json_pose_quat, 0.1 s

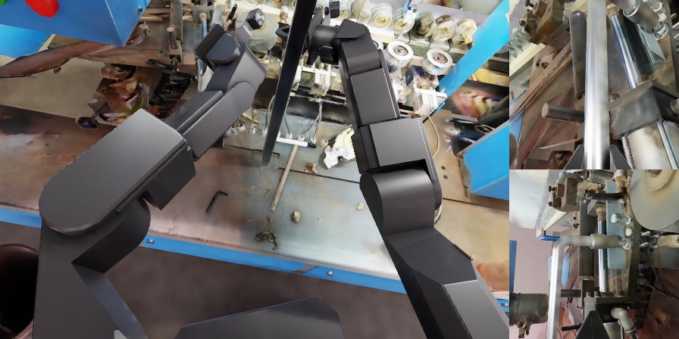R 770 -114 349, 66 70 -28, -3 -34 -94, 0. L 731 57 349, 85 27 -44, -19 -63 -75, 14. Camera 230 88 766, 42 -16 -89, -18 -98 9
{"right": {"position": [0.770, -0.114, 0.349], "rotation": [0.531, -0.771, 0.214, -0.279], "gripper": 0.000}, "left": {"position": [0.731, 0.057, 0.349], "rotation": [0.320, -0.801, 0.284, -0.420], "gripper": 0.014}}

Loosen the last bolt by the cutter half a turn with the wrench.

{"right": {"rotation": [0.530, -0.772, 0.214, -0.278]}, "left": {"position": [0.730, 0.048, 0.348], "rotation": [0.300, -0.826, 0.245, -0.410], "gripper": 0.000}}
